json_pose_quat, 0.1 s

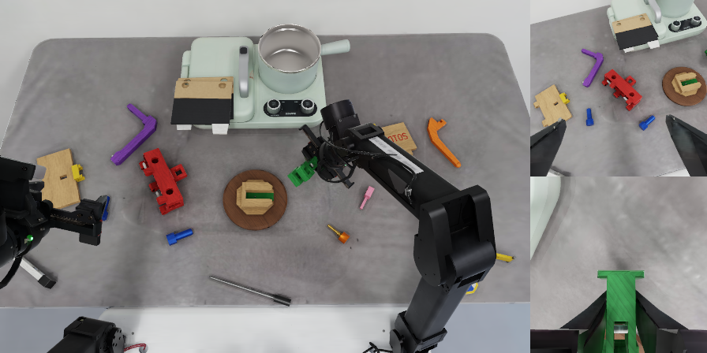R 401 -132 51, 29 28 -92, -68 -61 -40, 21. L 199 267 355, 68 -12 -73, -22 -97 -5, 91. Camera -12 -12 873, 42 -1 -91, -1 -100 0
{"right": {"position": [0.401, -0.132, 0.051], "rotation": [0.191, -0.895, 0.395, -0.075], "gripper": 0.021}, "left": {"position": [0.199, 0.267, 0.355], "rotation": [0.019, 0.922, -0.112, 0.370], "gripper": 0.091}}

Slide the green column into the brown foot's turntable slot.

{"right": {"position": [0.381, -0.108, 0.058], "rotation": [0.277, -0.831, 0.481, 0.041], "gripper": 0.000}, "left": {"rotation": [0.020, 0.922, -0.111, 0.370]}}
